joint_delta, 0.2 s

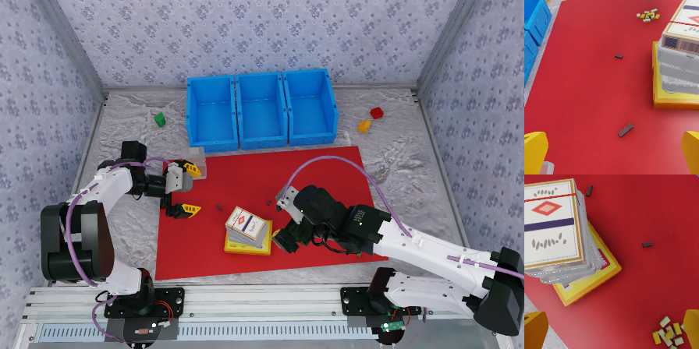R joints 57 59 44 -35 5 3, 167 -69 148, 41 49 -77, 79 -62 3, 90. L joints 1 85 49 -44 59 91, 265 176 119, 12 -85 -51, -99 -5 -16, 91. Camera -169 -5 950, 50 0 -86, -1 -100 -1

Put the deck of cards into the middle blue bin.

R535544546495506515499 L460545545389528612498
